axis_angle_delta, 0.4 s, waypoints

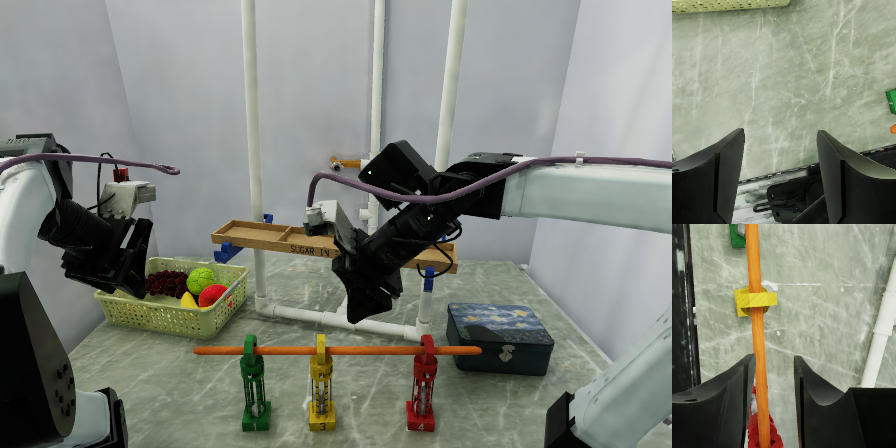R 142 -21 221, 18 66 -73, 97 -2 23, 26. L 173 332 230, 65 -16 -74, -24 -97 0, 52. Camera -321 -11 520, 94 3 -35, 3 -100 0

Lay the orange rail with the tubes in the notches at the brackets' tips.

right position: -1.2 0.0 -3.6; rotation: -0.19 -0.89 0.41 5.0; gripper: 2.6
left position: 0.0 0.0 0.0; rotation: 0.14 -0.98 -0.15 0.1; gripper: 5.2
